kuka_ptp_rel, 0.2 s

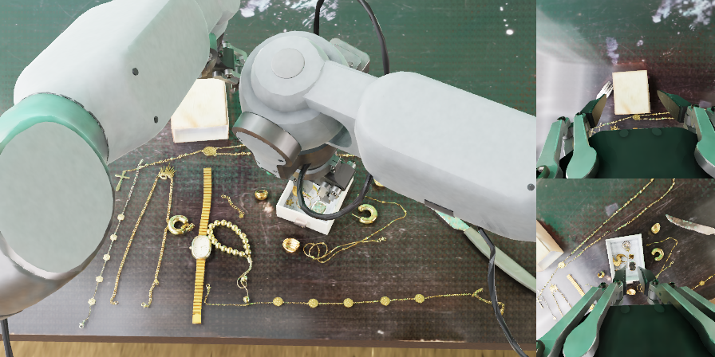R joints 16 75 -56 69 153 4 85, 609 -42 41, 20 -13 -97, -61 -79 -2, 23. L joints -36 -90 113 -36 -167 42 -26, 765 86 51, 34 0 -94, -1 -100 0, 85. Camera 106 69 885, 53 -6 -85, -11 -99 0

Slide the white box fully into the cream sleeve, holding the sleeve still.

R: PTP_REL {A1 1.26, A2 0.11, A3 -5.14, A4 5.41, A5 -4.60, A6 6.19, A7 -0.86}
R: GRIP(64.0)
L: GRIP(85.8)
